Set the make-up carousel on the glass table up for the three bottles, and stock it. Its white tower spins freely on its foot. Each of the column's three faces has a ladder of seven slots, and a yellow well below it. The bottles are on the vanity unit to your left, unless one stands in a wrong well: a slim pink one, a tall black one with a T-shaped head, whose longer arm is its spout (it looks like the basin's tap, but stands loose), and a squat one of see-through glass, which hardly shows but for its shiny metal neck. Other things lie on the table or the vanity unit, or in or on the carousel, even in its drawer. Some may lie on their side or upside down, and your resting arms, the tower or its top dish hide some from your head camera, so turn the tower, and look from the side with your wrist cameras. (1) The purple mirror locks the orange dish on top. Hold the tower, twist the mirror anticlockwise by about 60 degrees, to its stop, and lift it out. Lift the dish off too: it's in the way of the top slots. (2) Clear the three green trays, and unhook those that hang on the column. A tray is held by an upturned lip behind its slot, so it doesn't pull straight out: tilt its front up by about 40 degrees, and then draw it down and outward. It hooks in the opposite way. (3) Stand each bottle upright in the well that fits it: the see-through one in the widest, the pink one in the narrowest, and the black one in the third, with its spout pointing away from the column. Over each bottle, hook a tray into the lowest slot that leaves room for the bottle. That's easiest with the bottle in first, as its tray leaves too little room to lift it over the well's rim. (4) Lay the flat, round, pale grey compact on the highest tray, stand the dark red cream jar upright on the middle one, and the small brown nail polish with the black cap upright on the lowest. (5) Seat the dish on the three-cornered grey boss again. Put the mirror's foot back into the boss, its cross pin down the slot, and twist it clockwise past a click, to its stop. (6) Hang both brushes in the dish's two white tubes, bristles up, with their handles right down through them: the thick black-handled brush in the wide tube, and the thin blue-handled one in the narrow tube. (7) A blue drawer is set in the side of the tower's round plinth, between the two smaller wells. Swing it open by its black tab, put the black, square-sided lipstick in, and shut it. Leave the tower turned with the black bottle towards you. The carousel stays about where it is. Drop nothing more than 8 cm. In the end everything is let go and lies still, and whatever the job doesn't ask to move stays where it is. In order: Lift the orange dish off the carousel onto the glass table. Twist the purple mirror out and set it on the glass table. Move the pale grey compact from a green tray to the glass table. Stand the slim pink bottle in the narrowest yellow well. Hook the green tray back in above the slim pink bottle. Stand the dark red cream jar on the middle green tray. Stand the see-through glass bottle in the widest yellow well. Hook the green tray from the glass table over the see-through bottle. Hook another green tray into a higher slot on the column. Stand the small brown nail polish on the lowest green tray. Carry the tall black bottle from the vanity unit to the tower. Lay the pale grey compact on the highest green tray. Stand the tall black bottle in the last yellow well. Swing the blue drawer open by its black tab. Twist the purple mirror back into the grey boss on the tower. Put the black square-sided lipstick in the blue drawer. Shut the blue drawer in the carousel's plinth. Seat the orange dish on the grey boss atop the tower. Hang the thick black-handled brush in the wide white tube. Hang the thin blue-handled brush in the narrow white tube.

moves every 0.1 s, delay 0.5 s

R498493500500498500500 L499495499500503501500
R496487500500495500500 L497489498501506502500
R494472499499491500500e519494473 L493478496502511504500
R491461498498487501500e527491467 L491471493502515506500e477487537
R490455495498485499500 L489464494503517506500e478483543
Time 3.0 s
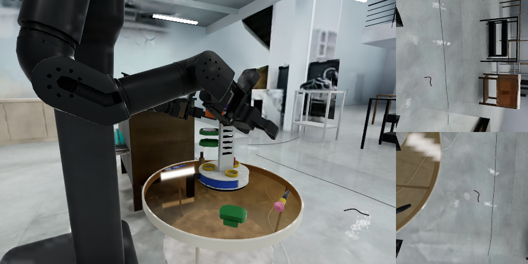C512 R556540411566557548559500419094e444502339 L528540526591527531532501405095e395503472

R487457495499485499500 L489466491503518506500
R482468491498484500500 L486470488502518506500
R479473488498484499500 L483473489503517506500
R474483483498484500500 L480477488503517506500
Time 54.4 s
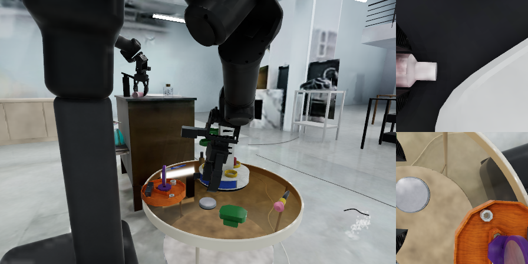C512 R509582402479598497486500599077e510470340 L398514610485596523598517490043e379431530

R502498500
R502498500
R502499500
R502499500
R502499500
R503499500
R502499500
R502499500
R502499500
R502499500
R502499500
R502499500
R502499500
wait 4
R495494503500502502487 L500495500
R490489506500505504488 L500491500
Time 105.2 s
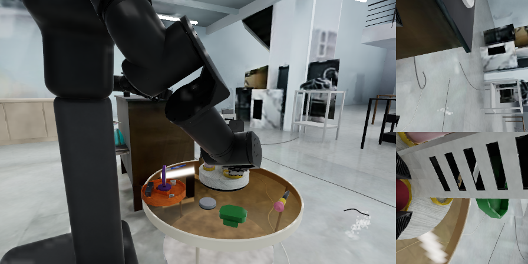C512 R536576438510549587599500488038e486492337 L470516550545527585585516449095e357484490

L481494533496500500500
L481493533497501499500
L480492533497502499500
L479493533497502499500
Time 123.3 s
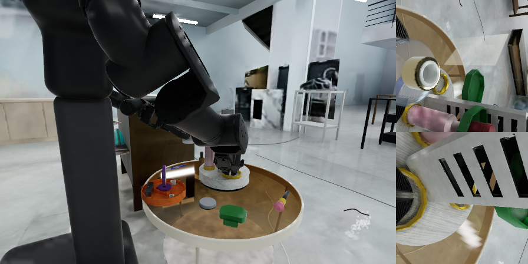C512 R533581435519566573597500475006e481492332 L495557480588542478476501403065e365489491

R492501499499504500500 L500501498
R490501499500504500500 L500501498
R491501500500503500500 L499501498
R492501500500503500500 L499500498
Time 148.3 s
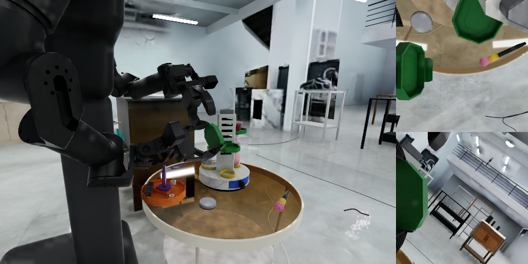C512 R516538410584486552542578453076e434498328 L511533412544577453533438429095e412499482

L503508498
L503508497
L503507497
L504506496
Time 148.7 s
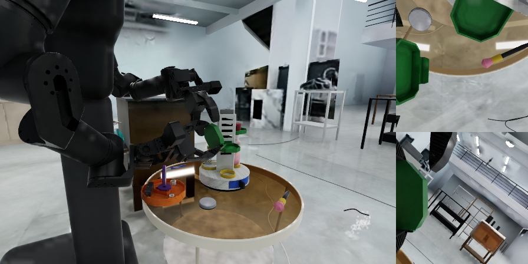C512 R516538410584486552542577453076e434498328 L513538409542578453534439429095e416499479

L502504497e505496505
L502503498e506496506
L502504500
L501503500501500500469
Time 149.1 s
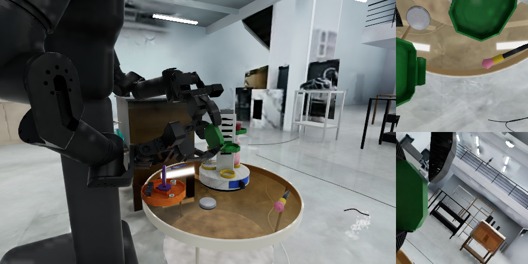C512 R516538410584486552542577453076e434498328 L515541407541578453535439429095e418497481

L500502500500499500469
L500500499500500500472
L500501499500500500484
L499501500500500500487
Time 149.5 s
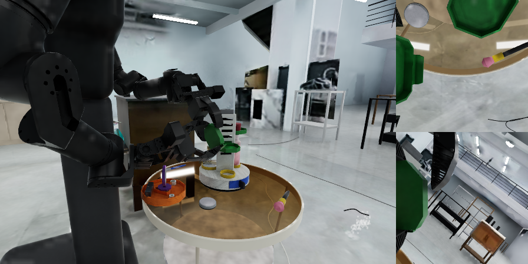C512 R516538410584486552542577453076e434498328 L516542406542578453534439429095e420497481

L499502500500500501486
L499501500500500501486
hold
hold
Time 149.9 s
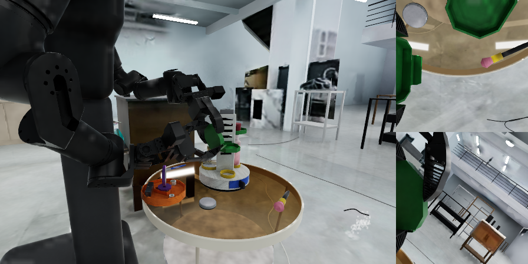C512 R516538410584486552542578453076e434498328 L516542406542578453535439429078e420497481

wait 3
R500500501500500500514
R500500501500500500511
R500500500500500500509
hold
hold
R500502500
hold
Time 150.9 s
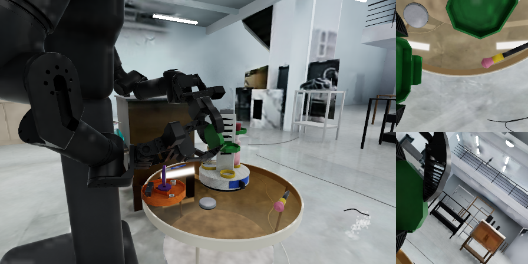C512 R516538410584486552542577453079e434498328 L516543406542578453535439429078e420497481

R496502498500499501500
R493503496500497501500
R490505488500492501500
R489506481499487501500
R495506478498484499500 L501498502
R500505480497483498500 L502495505e504494511
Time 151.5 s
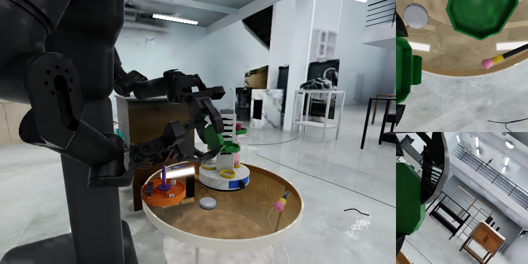C512 R516537410584485552543577453086e435497327 L516543406541578453535439429078e420497481

R506505493494485494508 L496496517503505498490e502489523
R509506506492486490508 L491499529505510495490
R511507513492488489507 L486504533506513494490
R511509512491489490500 L483507533507514494490
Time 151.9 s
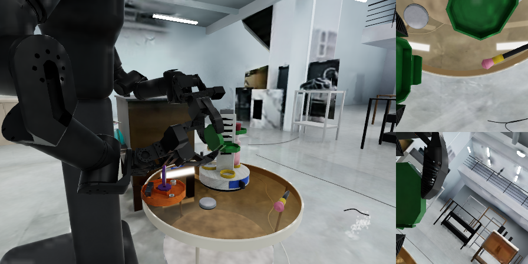C512 R513538405576485563549577459086e438494319 L516543406541578453535439429078e420496482

R507507509493492493500 L488505525505511496490
R508506509493492492500 L488504525505511496490
R507508512492490491500 L486505529506513494490
R509506508494493493500 L490505526506510496490
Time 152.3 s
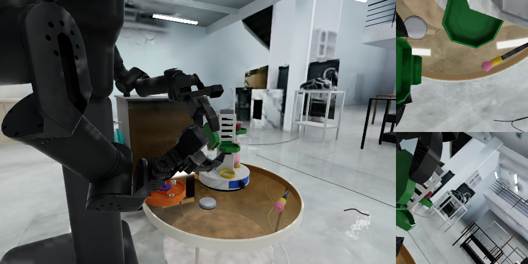C512 R515540404559484579565568466092e447491313 L513543413540578452526440424078e420493490

R509507508494492492500 L493503524506510494490
R508509513492488490500 L494502527507513491490
R513509514490488488500 L497502535510513490490
R513508514490488488500 L503498531510513489490
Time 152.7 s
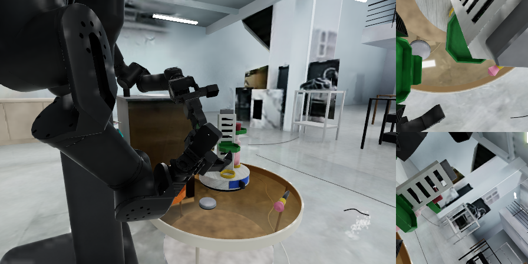C512 R518542408545485588578555469094e455492315 L507545423537579451507445417078e417488499

R513509514490488488500 L508498528510511488490
R514509514491488488500 L510500527511509487490
R513509513491488488500 L511502522511507487490
R511508513492489490500 L511502517510505488490
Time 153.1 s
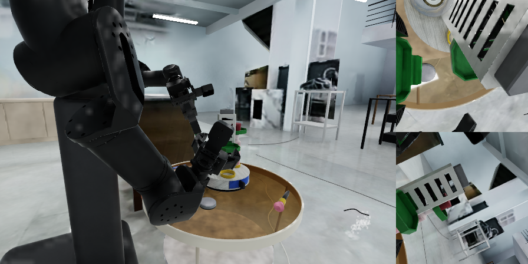C512 R521544413530489595588541477094e463493318 L503547434536580453488454412078e415482507

R509505509494493493500 L508501510506503491490
R507505508495495494500 L507502508505502493490
R505506507495494495500 L508503508506501493490
R506504507496495496500 L507503506505501494490
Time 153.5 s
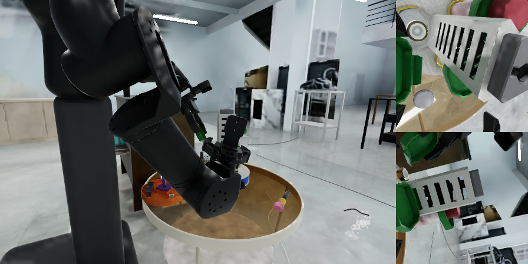C512 R525547419511498599597521490094e472493323 L506548446544580459467472410078e413477512

R505503506497496496500 L505502505504501495490
R503504505497496497500 L504502506504501496490
R502502503498498498500 L502502503502500497490e496504498
R503502503498498498500 L503501502502500497490e496505497
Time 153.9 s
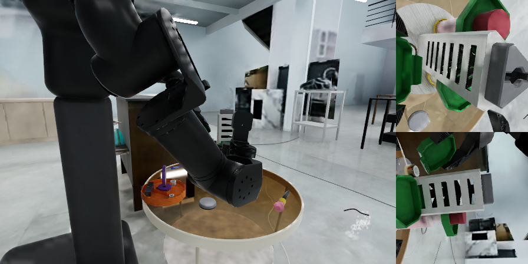C512 R528549423500506600600509500094e479492328 L510549451553578466461486409078e411476514

R502504504497497497500 L504501503503500496490
R504503504498498497500 L505500503503501496490
R502502503 L503500501
R500502501 L501500500
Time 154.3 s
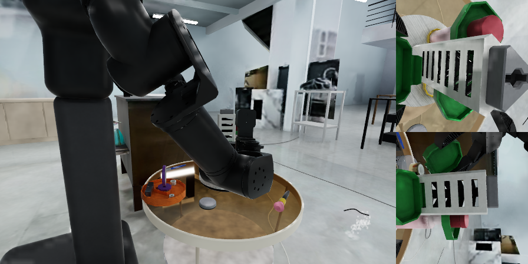C512 R530550425494510599600504506094e482492331 L512550453557576470459495409078e410476514

hold
hold
L502499500
L502500499
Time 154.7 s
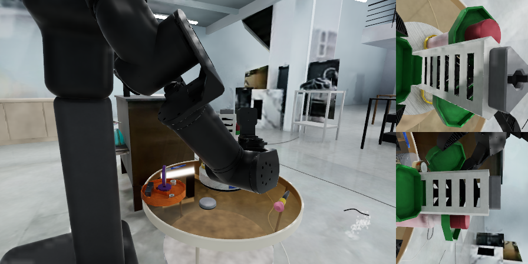C512 R531550426491513599600500509094e484491333 L513550454561575472458500409078e409477513

L504500498499499499490
L506500497
L506500497
L506499497
L506499498
L506498499
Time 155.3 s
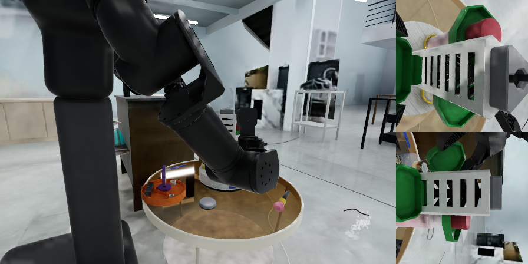C512 R531551426491513599600500509094e484491333 L514551454561574472458500409078e409478513

L506496499
L506494499
L506494499
L506495499
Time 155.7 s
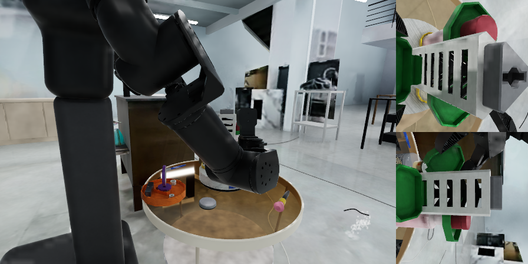C512 R531551426491513599600500509094e484491333 L516551452561574472459499409078e410479512

L505496499
L504496500
L502497500
L502498501
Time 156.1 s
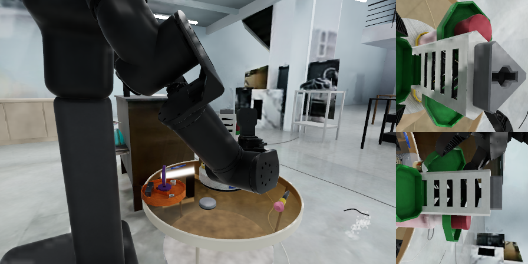C512 R531551426491513599600500509094e484491333 L517550452561574472459499409078e412479511

L502499501500499499490
L502499500500499498490
L501499500499500496490
L500501500498500495490
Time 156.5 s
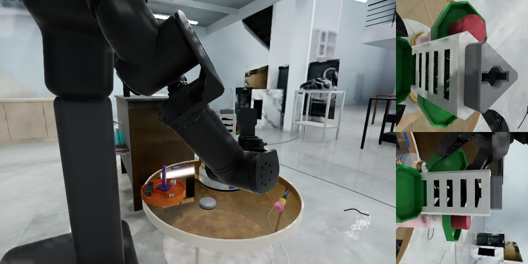C512 R531551426491513599600500509094e484491333 L518549451561574472459500409078e413479511

L499502501497500494490
L499503501496500492490
L498503500495500490490
L498503500494500489490
L498504501494499489490
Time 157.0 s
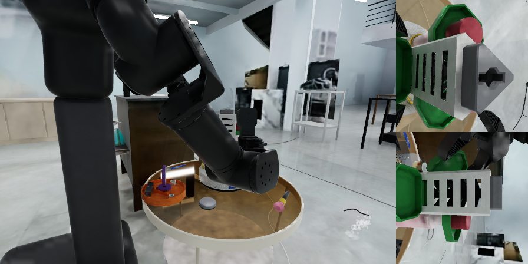C512 R531551426491513599600500509094e484491333 L519548451564571472459501409078e411479511

L498505501494499488490
L498505500494500488490
L498506501494500488490
L499506501494499488490
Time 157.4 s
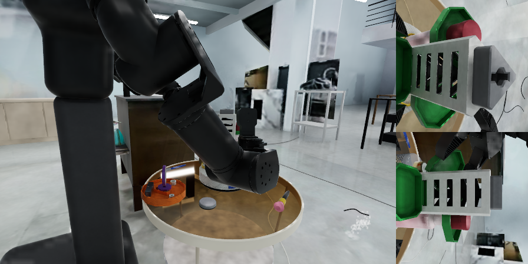C512 R531551426491513599600500509094e484491333 L519549452573560467459501409078e405481511

L498506500494499488490
L499507501494500488490
L499507501494500489490
L500507502495499489490
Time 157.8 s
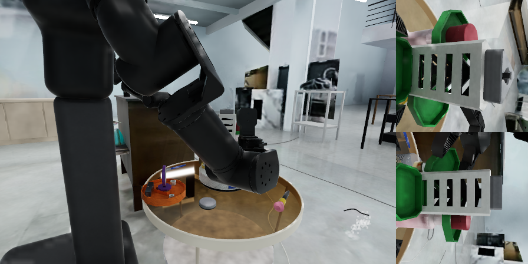C512 R531551426491513599600500509094e484491333 L519550452582543463459500409078e400484508

L500507502495499489490
L500507502495499490490
L500506502496499492490
L500506502497499494490
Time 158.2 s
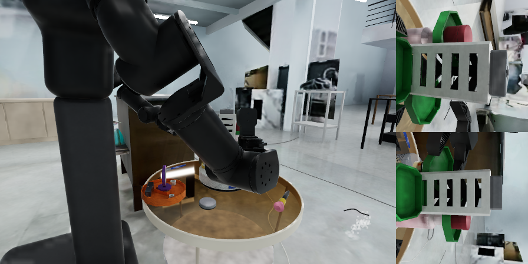C512 R531551426491513599600500509094e484491333 L519551451588524459458500409078e399491500

L500505502498499495490
L501504502498499497490
L501503502
L501502502
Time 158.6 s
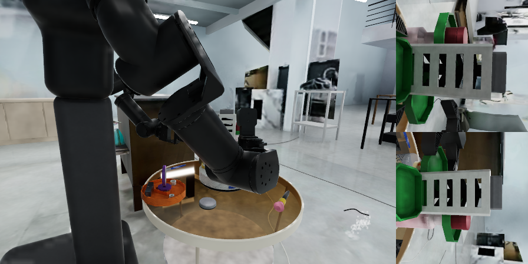C512 R531551426491513599600500509094e484491333 L519552451591507458458500409078e403497489

L501502501
L501502501
L501502501
L501502501
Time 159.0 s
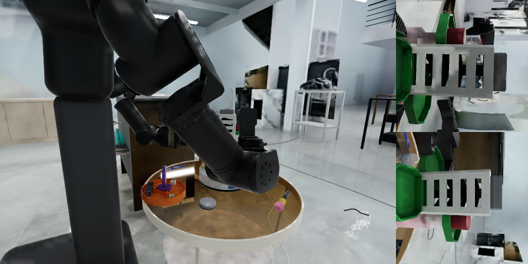C512 R531551426491513599600500509094e484491333 L518553451591499458458500409078e409500480

L501502501
L501502501
L501502501
R499501504 L501502501500499500518
R498502508 L501502501500499500518
R496504518500501500500 L497501503500500500515
R497504525 L493499505500500500508
R496503526 L481500511
R498502522 L470502515
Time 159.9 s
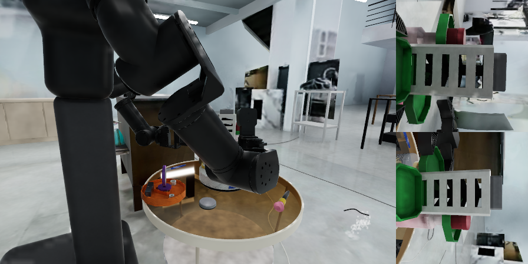C512 R531551426491513599600500509094e484491334 L518553451591499459459500409078e409500479

R500502512 L478503510
R500501506 L481503512500497502500
R501501503 L477502516499494503500
R499500503499499500468 L476511522499490508461
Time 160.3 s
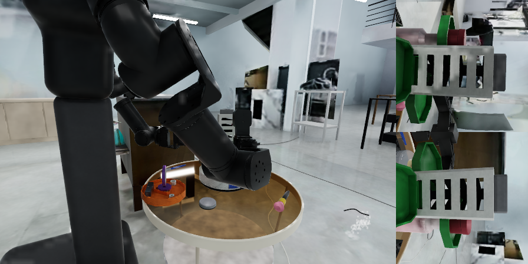C512 R530552433492513599600501508094e484493337 L517553452591498459459500409095e409500479

R500500501499499500468 L484513521499486510461
R501499500500500500473 L488510520499485510464
R501499499500500500487 L487510521498486510478
R501499499500500499487 L488510522498485510494
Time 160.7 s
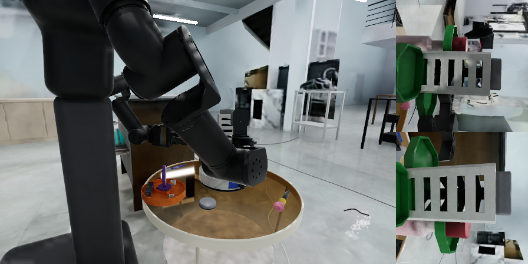C512 R529553439493513599600501507094e484493342 L507554458592500462462500408095e399499485

R500499499500500499486 L488511523499485510500
L488510522499485510500
L488511524499485510500
L490511521499485510500e488497500
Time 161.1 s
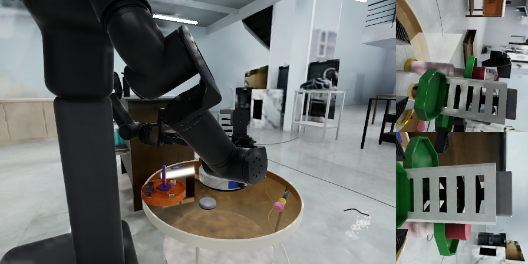C512 R529553439492514599600501508077e484493342 L501559468597513480481495402059e388495492

L492513521499484510500e491499497
L497514519499484510500
L501516516499485510500
L507516512498485509500
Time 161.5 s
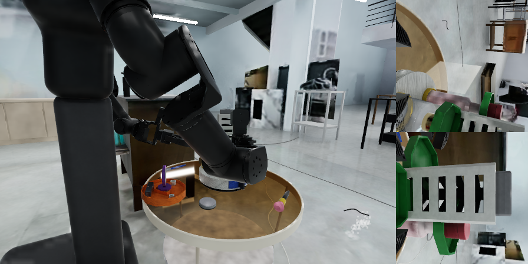C512 R529553439492514599600501508077e485493342 L497563477597525499501492400056e381492495

L511515511499486508500
L510509507500491505500
L508508506500493504500
L507510507500493505500
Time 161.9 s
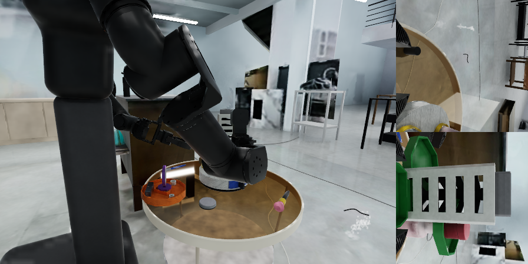C512 R529553439492514599600501508077e485493341 L493570486588541523527494404056e379492495

L508508505499493504500
L506506505500494503500
L505505504500495503500
L504504504500497502500
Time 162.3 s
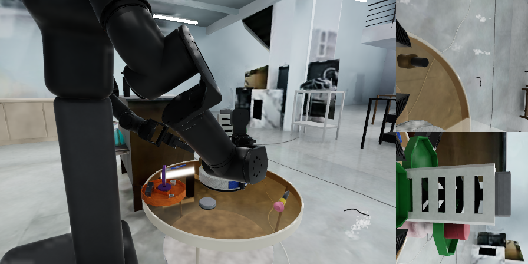C512 R529553439492514599600500508077e485493341 L496576489579550536543496410056e383495491

L504503504500497501500
L504505504500496502500
L505505503500496503500
L503502503500497502500
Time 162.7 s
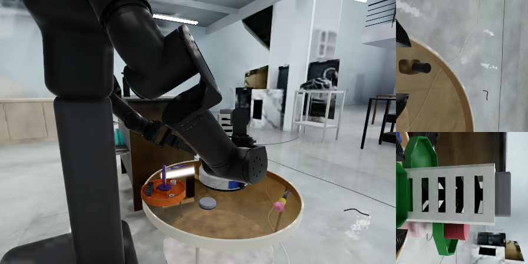C512 R529553439492514599600500508077e485493341 L498580491573555542551498414056e387497488

L501500502
hold
hold
hold
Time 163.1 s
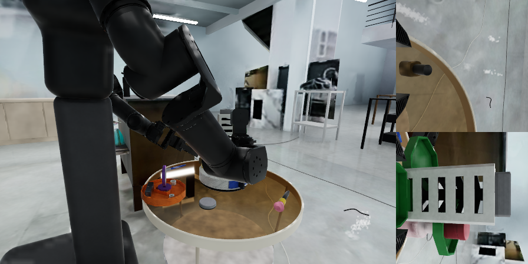C512 R529553439492514599600500508077e485493341 L499582492569557545555500416056e389498486

L504502503
R501500500499500500490 L507505504
R501500500496500500490 L514510508500501499500
R500499500494500500490 L519514512
R499498500493500500490 L518513514
R499497500492500500490 L515510512
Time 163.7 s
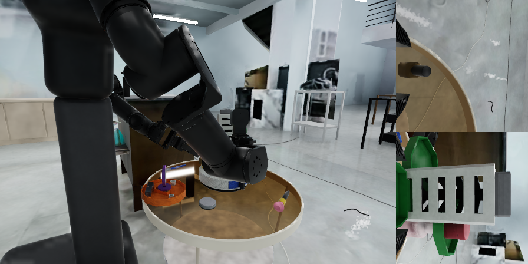C512 R529553439492514599600500508077e485493341 L499582493568558546556500417056e391499485

R499497500490500499490 L509507507
R499496500488499499490 L506503505
R499496501487499499490 L503501502500500500460
R499495501486499499490 L502499501500500500460
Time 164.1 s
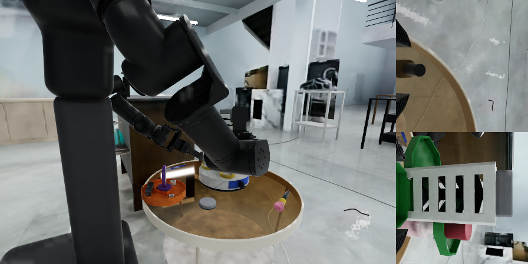C512 R529553439492519598600501508077e486492337 L504586495568557545555500417056e395500483

R499495502486499499490 L501499500500500500463
R499496502486499498490 L501500501500500500481
R499496502486499498490 L500499501500500500488
R499495503486499499490 L501499500500500500488
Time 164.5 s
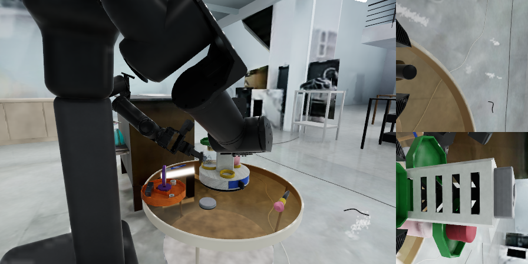C512 R529552439493535593600501507077e489485326 L508589498568557546556500417052e401501481

R499495503487500499490 L501499500500500500488
R499495503487500499490 L500500501
R499495504487499499490
R500493507488499498490
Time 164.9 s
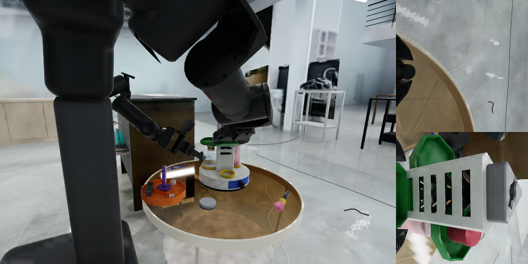C512 R529552439493554584600501507077e494478322 L508589498568557546556500417023e401501481

R499493508490499499490
R498493507492499499490
R499495505494499499490
R499495506495499499490
